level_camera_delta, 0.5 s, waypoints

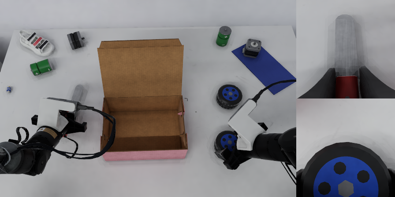R 199 674 238, -35 87 35, 71 0 70, 70. L -238 676 340, 14 57 81, 99 -1 -16, 22. Camera 706, -2 87 49, 100 2 0

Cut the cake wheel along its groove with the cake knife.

R470427507509474506459 L506440492502506512478
